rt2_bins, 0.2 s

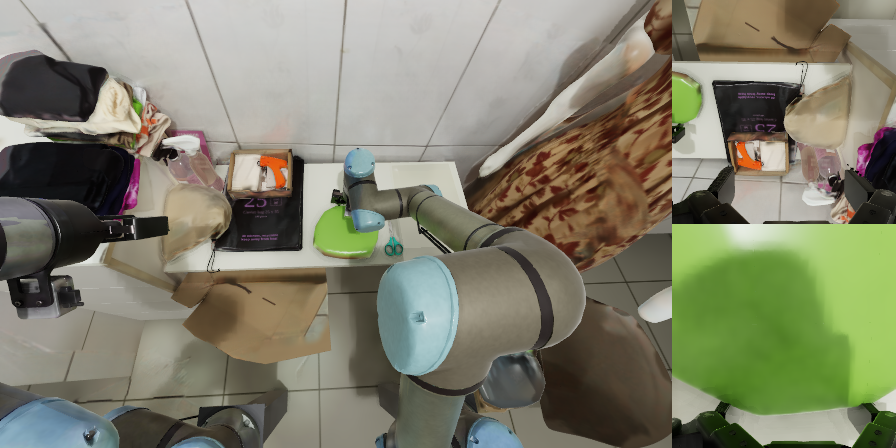R 643 -76 14, 16 -3 -99, 20 98 0, 87. L 381 327 443, 50 -1 -87, 0 100 -2, 88. Camera 175 33 850, 44 -5 -90, -5 -100 3

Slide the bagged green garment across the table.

0 119 127 128 127 128 125 1 128 128 128 128 128 128 0
